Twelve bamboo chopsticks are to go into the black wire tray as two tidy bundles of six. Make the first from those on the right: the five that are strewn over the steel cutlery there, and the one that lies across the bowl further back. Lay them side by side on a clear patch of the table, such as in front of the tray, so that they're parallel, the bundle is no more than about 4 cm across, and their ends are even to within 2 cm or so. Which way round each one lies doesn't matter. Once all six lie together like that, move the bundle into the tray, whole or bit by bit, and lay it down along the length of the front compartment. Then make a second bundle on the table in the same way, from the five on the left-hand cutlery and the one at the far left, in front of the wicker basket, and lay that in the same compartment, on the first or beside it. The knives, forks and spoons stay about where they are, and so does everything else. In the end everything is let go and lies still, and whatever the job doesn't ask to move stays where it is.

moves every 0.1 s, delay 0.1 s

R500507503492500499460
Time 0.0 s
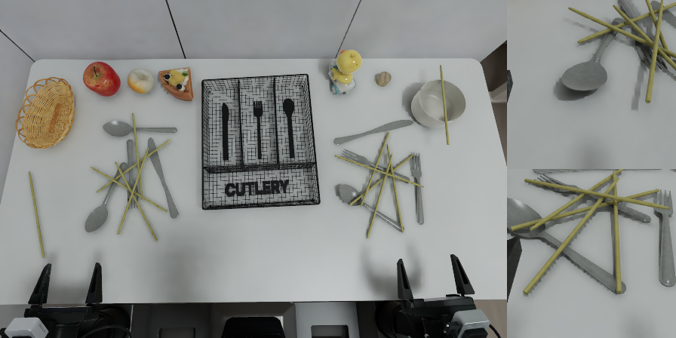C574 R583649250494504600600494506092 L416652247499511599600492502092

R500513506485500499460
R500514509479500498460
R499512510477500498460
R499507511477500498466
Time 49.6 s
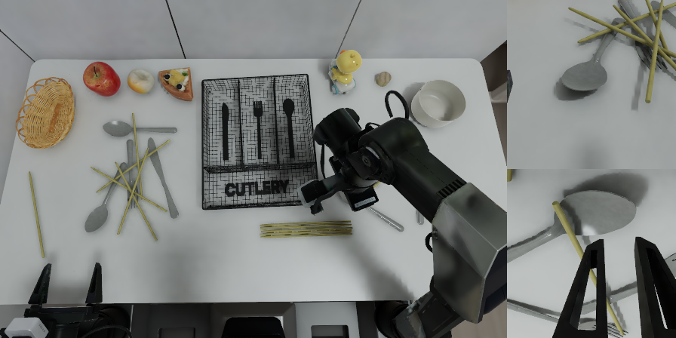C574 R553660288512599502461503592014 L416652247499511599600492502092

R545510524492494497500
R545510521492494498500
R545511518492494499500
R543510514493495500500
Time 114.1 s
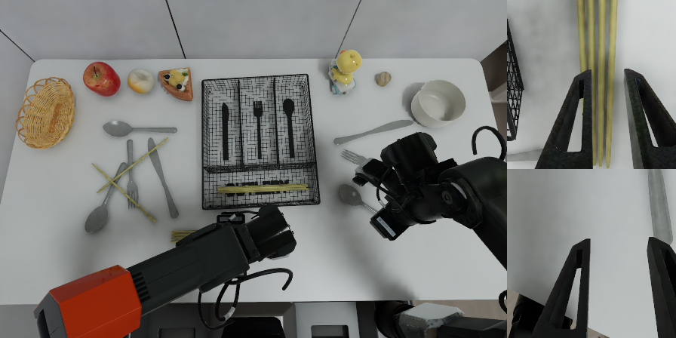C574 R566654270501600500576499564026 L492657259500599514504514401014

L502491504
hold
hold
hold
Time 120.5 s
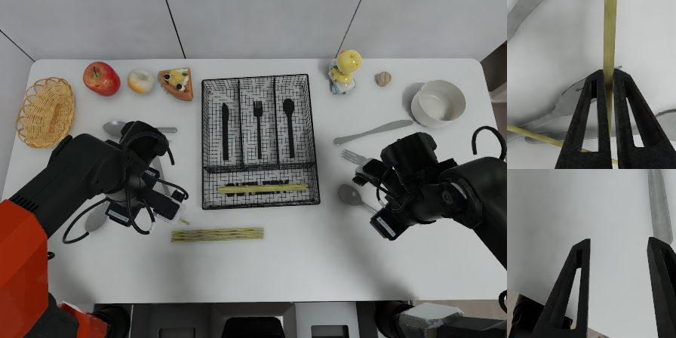C574 R566654270501600500576499564026 L447662275492600499464497407004

L528503482506493496498
L531505482507490496498
L529504483506492496498
L528505482506492497498
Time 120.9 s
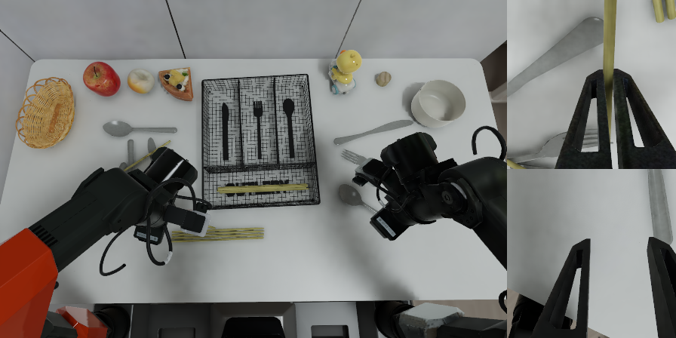C574 R566654270501600500576499564026 L459664269497600507477506403004

L530506482508490497498
L529506482507493497498
L529507482506493497498
L530509482507490497498
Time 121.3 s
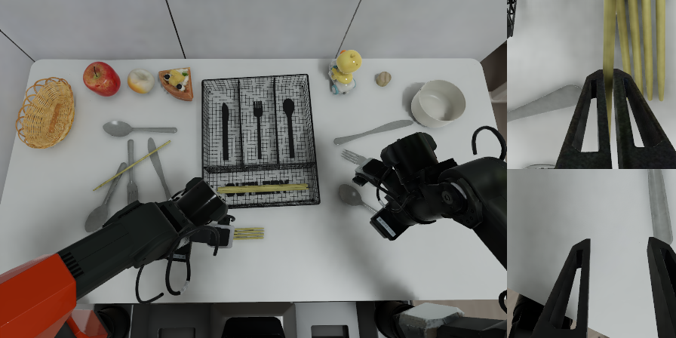C574 R566654270501600500576499564026 L470666264499599517493517402004

L529510482506492497498
L525516484505495499498
L522519486505496500498
L514516490
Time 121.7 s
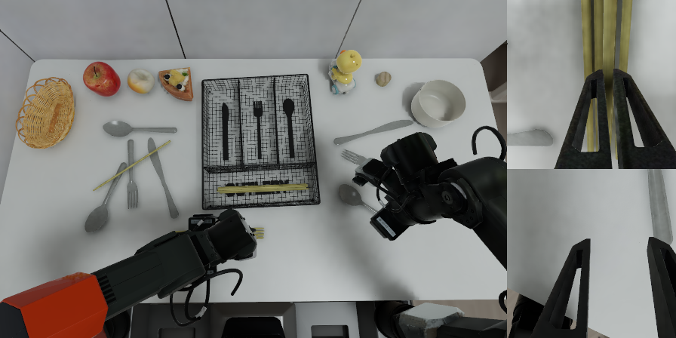C574 R566654270501600500576499564026 L480671259499597526505526403004

L505510495
L501504499500500500514
L500502500500500500512
L500495500500500499508
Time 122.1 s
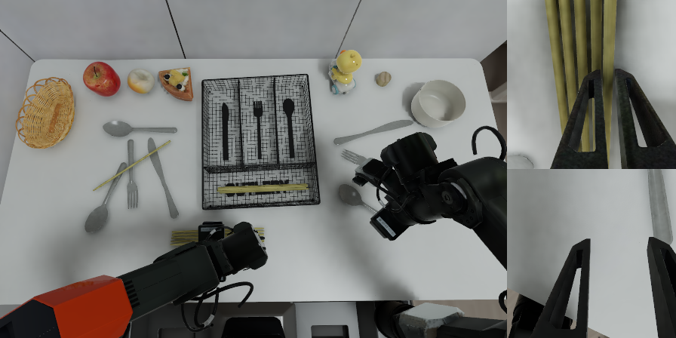C574 R566654270501600500576499564026 L482674257499597526504526403014

L500488500
L500474500496500500500
L502462501493500499500
L504456503491499497500
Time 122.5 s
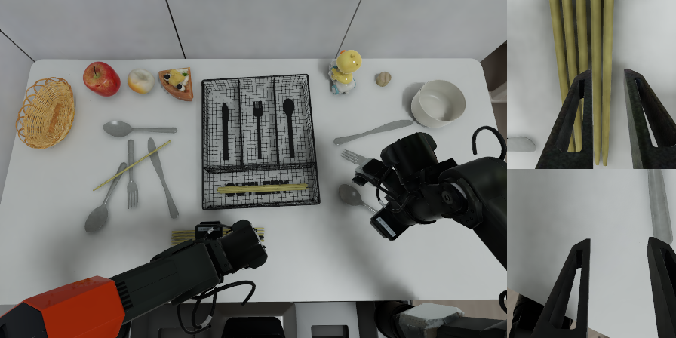C574 R566654270501600500576499564026 L481666257497598520503520402014

L503457503491499498500
L503474504495499498500
L504491503
hold
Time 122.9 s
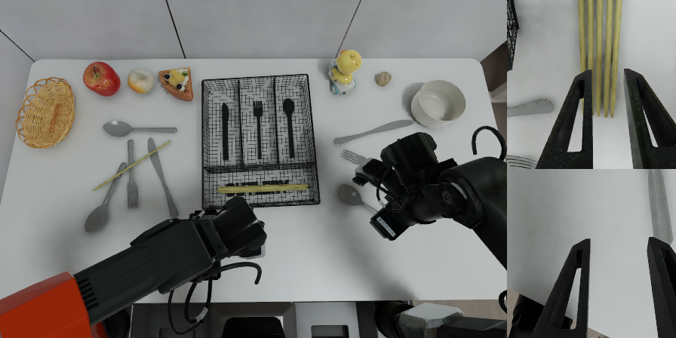C574 R566654270501600500576499564026 L481655258500599513505513401014

hold
hold
hold
hold
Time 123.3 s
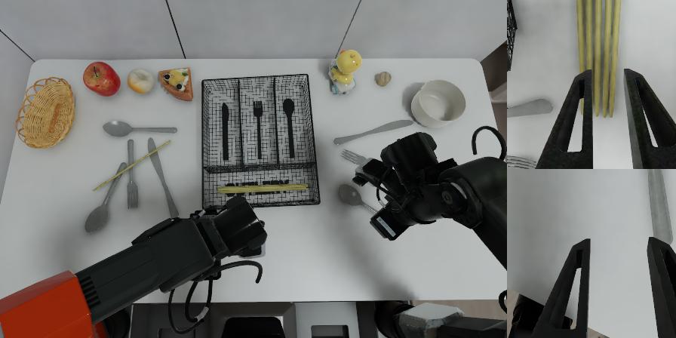C574 R566654270501600500576499564026 L481655257500599513505513401014

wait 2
L499501504499499500500
L495503515498496501500
L488505530496492501500
L481507544495488500500
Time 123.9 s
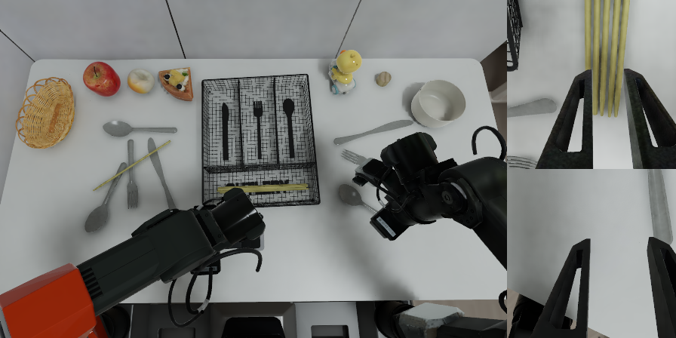C574 R566654270501600500576499564026 L480656262499600509508509401014

L472509555494485499500
L462511561493483499500
L452513562492481498500
L444514560493480497500
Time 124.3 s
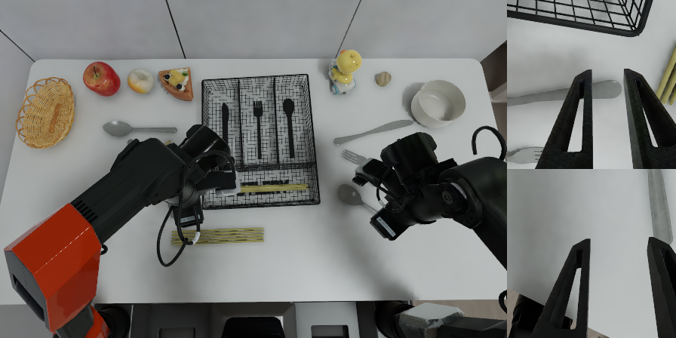C574 R566654270501600500576499564026 L466660283501600499528499404014

L439513554494480496500
L439512545495482496500
L444511535497485496500
L455509524498488496500
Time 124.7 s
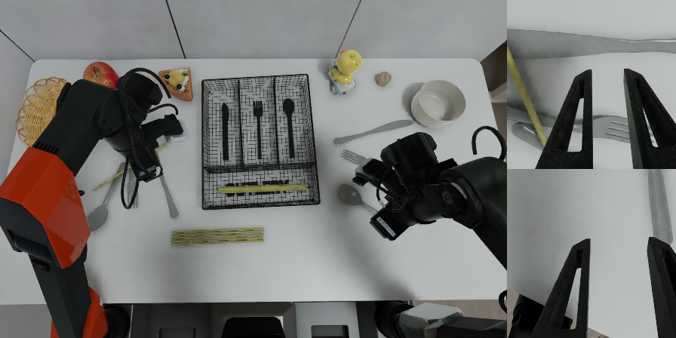C574 R566654270501600500576499564026 L443665301508599493549490413014

L471505514499492498500
L487501506499497499500
L498500501
hold
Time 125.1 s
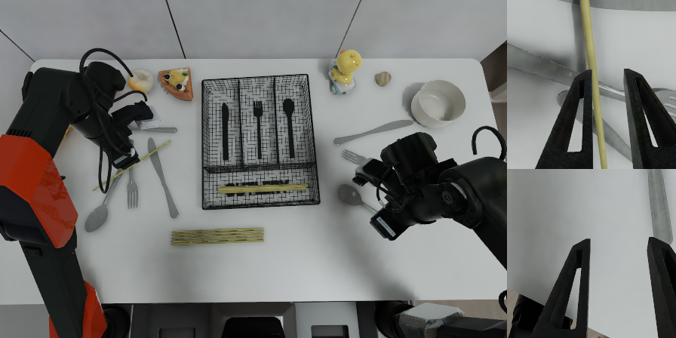C574 R566654270501600500576499564026 L435666304510599492554488417014

hold
hold
L500505502500498504500
L500510503500495508500
L501513504500495510500
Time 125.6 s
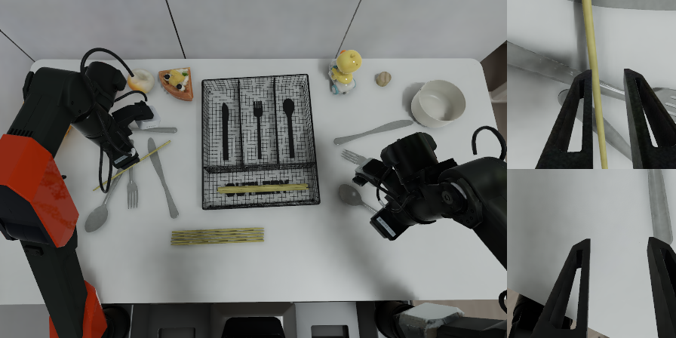C574 R566654270501600500576499564026 L435667304506600493558490419014

L502513504499495510500
L501513502499497506500
L501513501
L500510500
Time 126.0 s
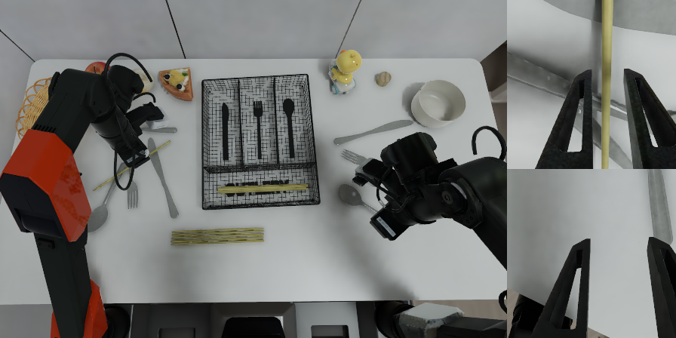C574 R566654270501600500576499564026 L435673306498600491561494421014

L499507499
L499502499501500501486
L499500499501500501486
L500498500
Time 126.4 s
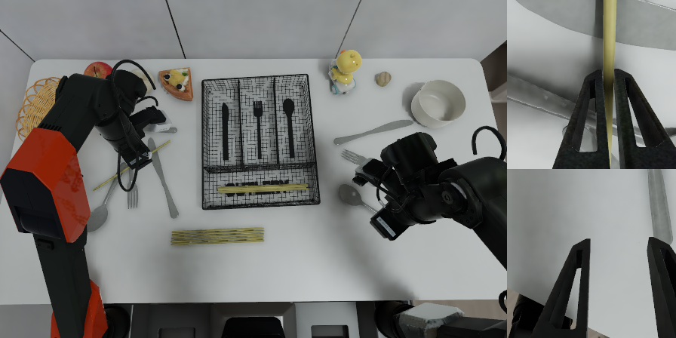C574 R566654270501600500576499564026 L435675305498600491561494421004

hold
hold
hold
L500492500
L500485500
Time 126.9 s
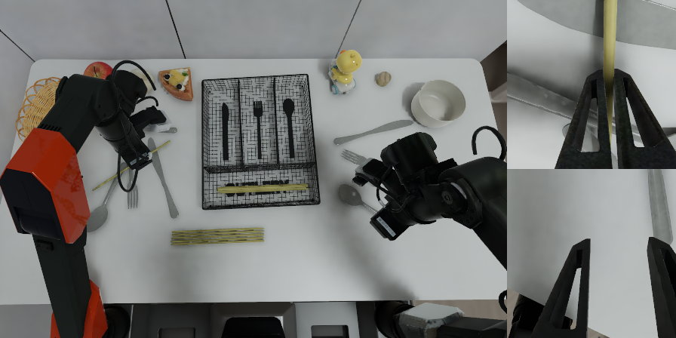C574 R566654270501600500576499564026 L435674305497600491561494421004

L500467501507500498498
L500452502513500497498
L500463500510500498498
L500482501505500499498
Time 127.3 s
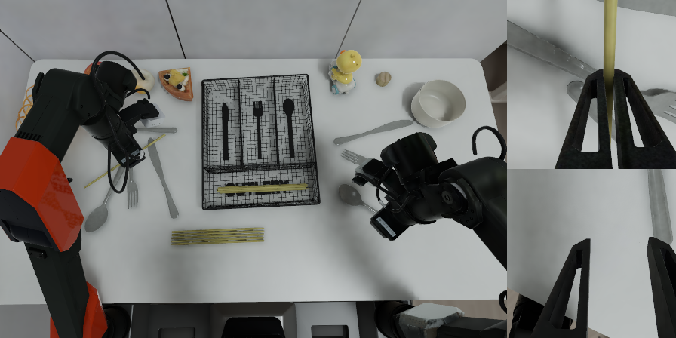C574 R566654270501600500576499564026 L435660305500600503561503421004

L500500500
L500504500
hold
hold
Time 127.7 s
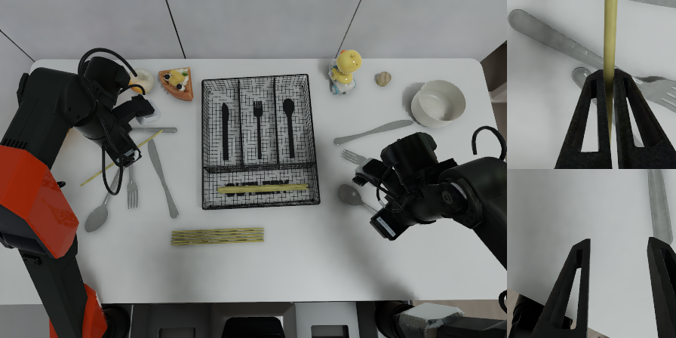C574 R566654270501600500576499564026 L435660305500600503561502421004

hold
hold
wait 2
L509498488502504501498
L518496477505507503498
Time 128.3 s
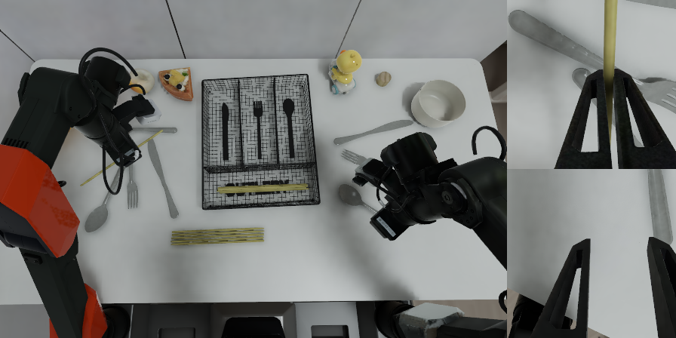C574 R566654270501600500576499564026 L436661305499600503561503421004

L523492469505509503498
L524492469505510503498
L524496470505510503498
L524498471505510503498
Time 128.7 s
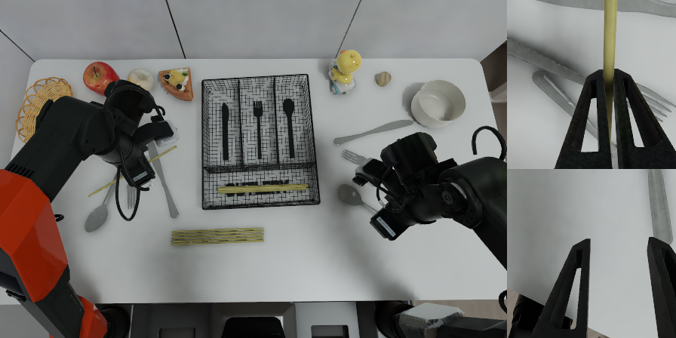C574 R566654270501600500576499564026 L445659295494599510550512414004

L524498471506510502498
L526499471506510502498
L525500472505510502498
L525502473505510502498
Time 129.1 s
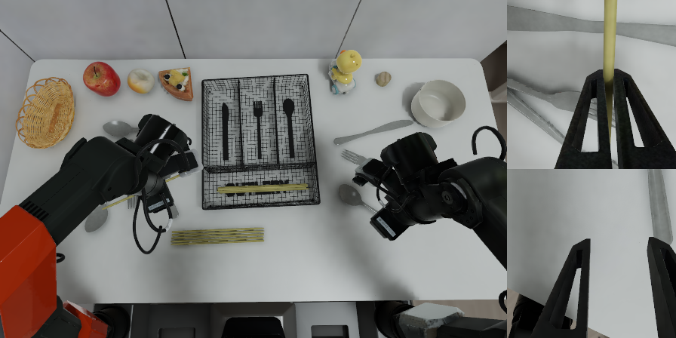C574 R566654270501600500576499564026 L455658285492598519539520410004

L526503472506510502498
L525503473506510502498
L526504473506510501498
L526505473506510501498
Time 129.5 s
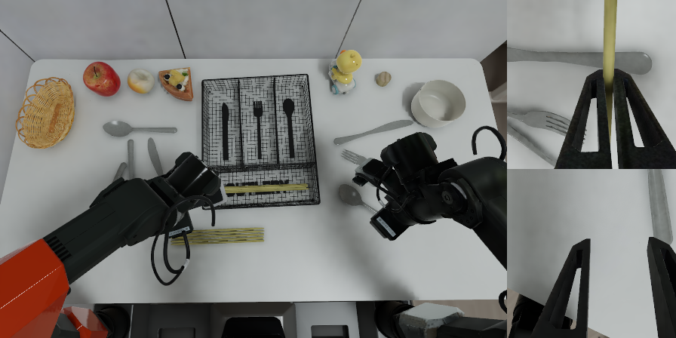C574 R566654270501600500576499564026 L465660276492596528527529408004

L525506474505510501498
L525508475505510501498
L526510475506509501498
L525511475506509501498
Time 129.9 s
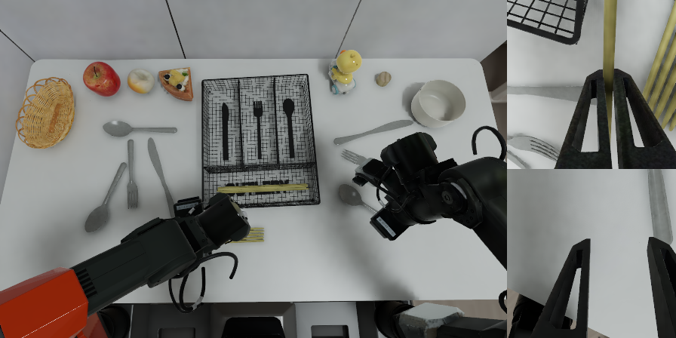C574 R566654270501600500576499564026 L476662267494593537516537409004

L524515476505510501498
L524519477505510501498
L519517481504507501498
L513519486504504501498
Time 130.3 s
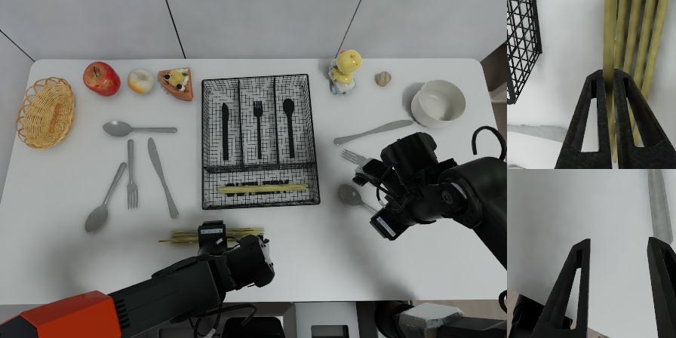C574 R566654270501600500576499564026 L485668259498590544506544410004

L509520490504502501498
L504517493
L501511496
L499505499500500500514
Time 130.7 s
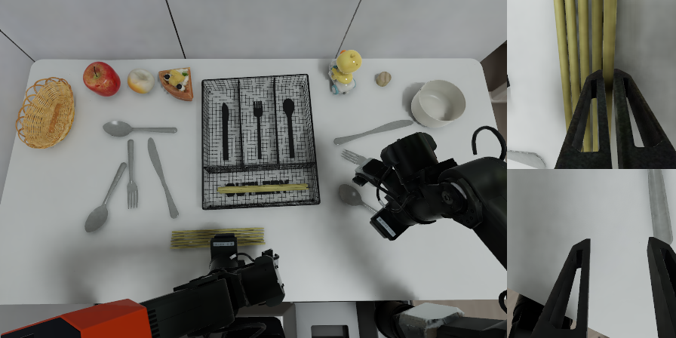C574 R566654270501600500576499564026 L488673257498588547504547412004

L499502500500500500512
L495493501495500500540
L493485503489500500540
L490483506484499499528
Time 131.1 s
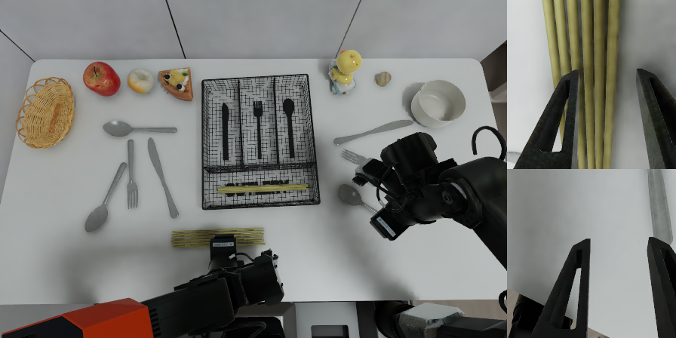C574 R566654270501600500576499564026 L486672256497592540502540408045

L489485509483499498509
L489490509483498499500
L490493508486498499500
L492495507489499499500
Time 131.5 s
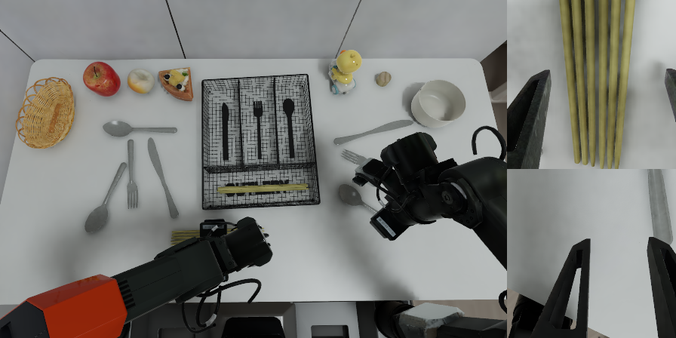C574 R566654270501600500576499564026 L482668258499598519504519402054

L495499504493499500500
L496500504494499500500
L495500503492500499500
L493499504491499499500
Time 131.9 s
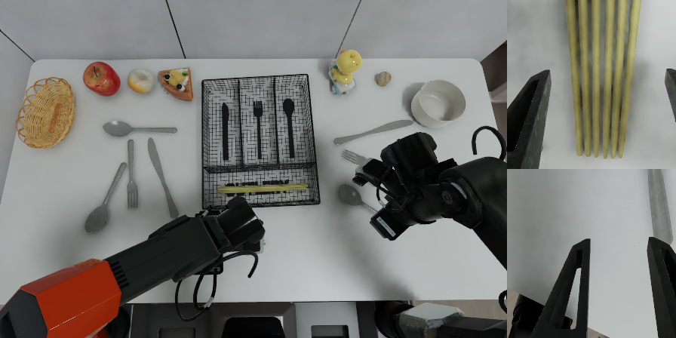C574 R566654270501600500576499564026 L480667259499600508504508400054

L493499505491499500500
L496500503494500500500
L499501502
hold
